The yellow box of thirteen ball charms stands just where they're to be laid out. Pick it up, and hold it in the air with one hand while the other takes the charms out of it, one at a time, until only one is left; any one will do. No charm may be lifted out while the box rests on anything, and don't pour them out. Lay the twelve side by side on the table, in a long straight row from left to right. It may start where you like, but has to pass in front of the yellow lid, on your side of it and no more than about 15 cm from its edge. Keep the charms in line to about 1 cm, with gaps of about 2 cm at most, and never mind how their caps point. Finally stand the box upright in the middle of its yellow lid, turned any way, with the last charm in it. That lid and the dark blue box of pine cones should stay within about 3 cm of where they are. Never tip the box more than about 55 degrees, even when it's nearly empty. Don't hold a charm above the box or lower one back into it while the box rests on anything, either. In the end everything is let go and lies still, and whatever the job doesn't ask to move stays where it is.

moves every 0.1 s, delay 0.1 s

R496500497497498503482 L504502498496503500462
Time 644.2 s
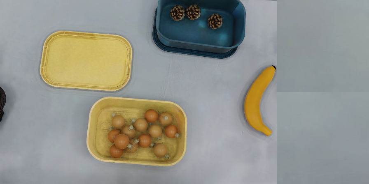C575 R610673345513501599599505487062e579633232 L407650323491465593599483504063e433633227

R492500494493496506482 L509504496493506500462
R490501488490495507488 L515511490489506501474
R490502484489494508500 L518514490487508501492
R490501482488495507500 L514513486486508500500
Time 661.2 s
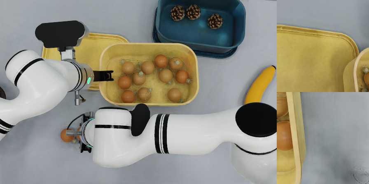C575 R473705278474596512499512401036e545608265 L485692314524592531597475499004e431622249

R499510500499501500514
R500504499499501500509e496493503
R499501499500500500506e497492504
R499498504
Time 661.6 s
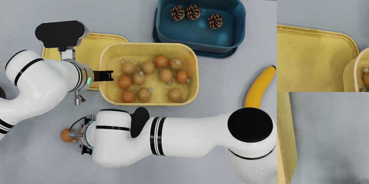C575 R473709277474596511498510401045e543609264 L485692314524592531597475499004e431622249

R499498502
hold
hold
hold
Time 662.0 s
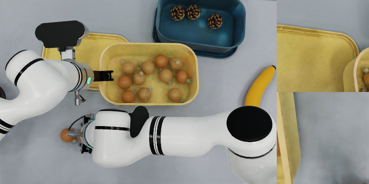C575 R472708278474596511498511401044e543607265 L485692314524592531597475499004e431622249

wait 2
R500486499
R500472497
R508456503
R518447509501498499500
R533452522502496497500
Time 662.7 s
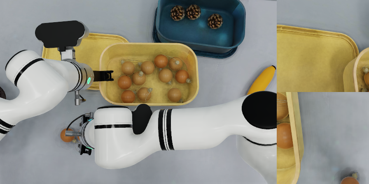C575 R474695277474596510499510401044e547601269 L485692314524592531597475499004e431622249

R543460530502495496500
R549470539502496495500
R550477542502496495500
R549485546501497495500
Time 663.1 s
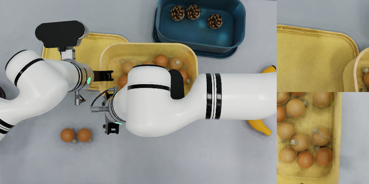C575 R491680288479597510509513401044e560590276 L485692314524592531597475499004e431622249

R547489549500498496500
R543501553501498496500
R539511553501498496500
R525526542500499497500
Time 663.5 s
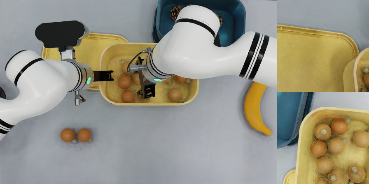C575 R509678308485598511518514403044e568586276 L485692314524592531597475499004e431622249

R513538532499500498500
R502541514
R497538506
R493528501
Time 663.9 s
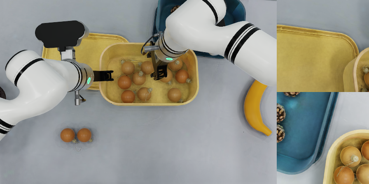C575 R515691320487599511520513403044e561593275 L485692314524592531597475499004e431622249

R495520499
R495510498500500500471
R498505498500500500471
R499502499500500500480
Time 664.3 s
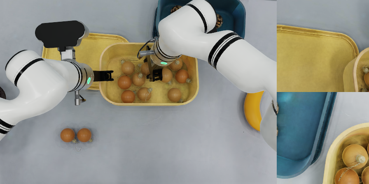C575 R514698321487599510519513403036e555597273 L485692314524592531597475499004e431622249

R500502499500500499480
R500502499500500499480
hold
hold
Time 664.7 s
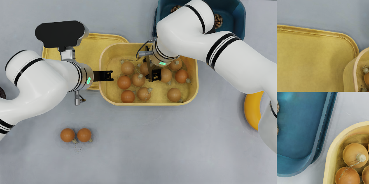C575 R513698321487599511519513403036e555597273 L485692314524592531597475499004e431622249

hold
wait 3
R503487497
R504474495
R500460488500500501490
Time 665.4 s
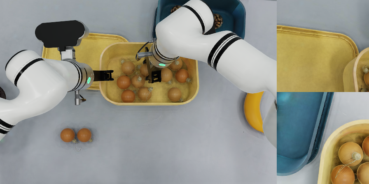C575 R513695319488599510519512403036e557595274 L485692314524592531597475499004e431622249

R496453480500502500490
R484461467501502500490
R474470459501503500490
R466483452500503500490
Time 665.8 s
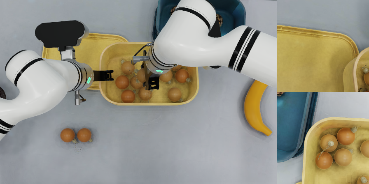C575 R509680308489599510512511401036e564587276 L485692314524592531597475499004e431622249

R464491453501503500490e478503499
R461502450501502500490e470512495
R459510449500502500490
R464525456500502500490
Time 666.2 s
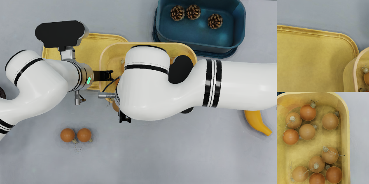C575 R495679289490599512504512401036e555588275 L485692314524592531597475499004e431622249

R468538463500503500490
R479545477
R486546486499501501490
R494541496
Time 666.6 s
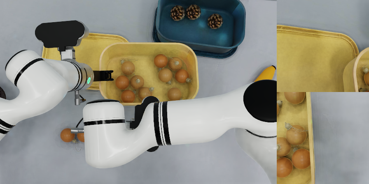C575 R485694278491599513500513401036e543597270 L485692314524592531597475499004e431622249

R497535497
R498525500
R499517499
R499509499499501500514e495498499
